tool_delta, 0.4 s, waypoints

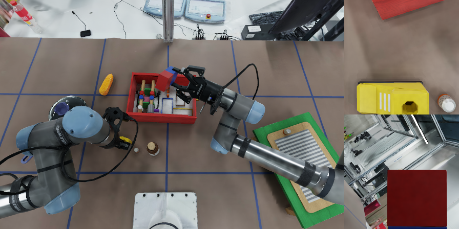R 9 483 329, -91 -9 41, 30 -81 50, 50. L -214 680 124, 0 100 -1, 94 0 -35, 63. Camera 788, 1 93 36, 100 -1 0

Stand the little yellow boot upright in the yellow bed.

R500500500500500500461 L519499517500500500500
